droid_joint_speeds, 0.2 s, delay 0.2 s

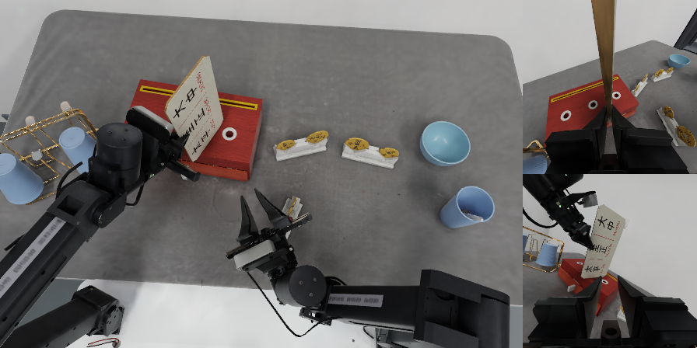R joints 76 87 23 77 48 -33, 221 6 219, 88 46 11, 39 -84 38, 28. L joints -23 64 54 -21 3 5, 330 146 238, 75 -39 -53, -48 -88 -3, 5. Camera -1 -8 876, 38 0 -92, 5 -100 2

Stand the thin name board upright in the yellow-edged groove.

[0.00, 0.00, 0.00, 0.00, -0.01, 0.00, 0.69, -0.11, 0.13, 0.26, -0.28, -0.20, 0.63, 1.00]
